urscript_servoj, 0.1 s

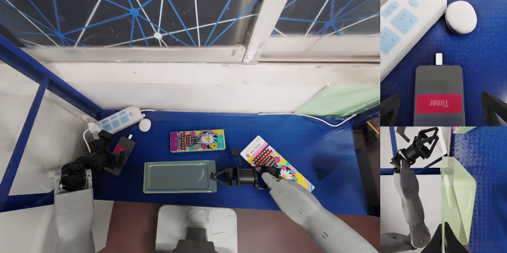R joints -6 -47 48 92 -95 -47 38, 360 -60 57, -4 100 -6, 0 -6 -100, 2. L joints -18 11 14 -113 -24 50 51, 457 323 64, 57 -23 -79, -37 -93 0, 90. Camera 338 -4 776, 29 6 -96, 5 -100 -4
servoj([-0.0970, -0.8160, 0.8393, 1.6084, -1.6579, -0.8229, 0.6648]) # right
rq_move(248) # right
servoj([-0.3077, 0.1841, 0.2499, -1.9792, -0.4246, 0.8640, 0.8842]) # left
rq_move(1) # left

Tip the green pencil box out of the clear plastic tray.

servoj([-0.0958, -0.8150, 0.8419, 1.6096, -1.6562, -0.8237, 0.6639]) # right
rq_move(255) # right
servoj([-0.3029, 0.1812, 0.2510, -1.9736, -0.4288, 0.8652, 0.8866]) # left
